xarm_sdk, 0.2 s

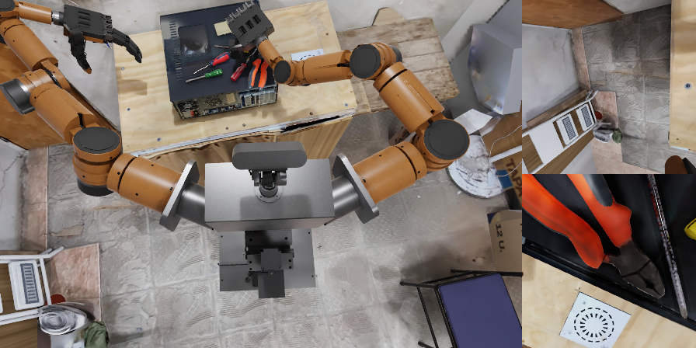R 572 69 213, 6 -1 -100, -99 13 -6, 39, tips -97 -77 146, -95 -114 152, -72 -133 148, -38 -90 42, -19 -109 35. L 473 591 260, -51 28 -81, 61 -54 -57, 151, tips -94 47 167, -182 206 117, -158 231 115, -36 90 44, -18 109 35. Camera -262 22 1280, 27 0 -96, -4 -100 -1
right.set_servo_cartesian([571.6, 68.8, 213.1, -176.6, -0.2, -97.3])
right.set_gripper_position(219)
right.move_thumb(-97.2, -77.0, 146.0)
right.move_index(-95.0, -114.4, 152.0)
right.move_middle(-72.5, -132.9, 148.0)
right.move_ring(-37.6, -90.4, 41.5)
right.move_little(-18.6, -108.7, 35.0)
left.set_servo_cartesian([472.9, 590.6, 260.2, -144.8, 6.0, 52.6])
left.set_gripper_position(850)
left.move_thumb(-94.1, 46.8, 166.6)
left.move_index(-181.5, 206.4, 117.0)
left.move_middle(-157.6, 230.6, 114.6)
left.move_ring(-36.4, 90.3, 43.7)
left.move_little(-18.3, 109.3, 35.5)

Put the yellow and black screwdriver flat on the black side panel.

right.set_servo_cartesian([562.7, 59.2, 240.8, -176.6, 0.0, -97.3])
right.set_gripper_position(215)
right.move_thumb(-97.3, -77.1, 146.0)
right.move_index(-95.4, -115.0, 152.3)
right.move_ring(-37.8, -90.5, 41.3)
right.move_little(-18.7, -108.8, 34.6)
left.set_servo_cartesian([472.8, 590.8, 260.3, -144.8, 5.9, 52.6])
left.move_thumb(-93.3, 46.3, 166.7)
left.move_index(-181.0, 206.0, 117.8)
left.move_ring(-36.5, 90.4, 43.6)
left.move_little(-18.7, 109.5, 34.7)
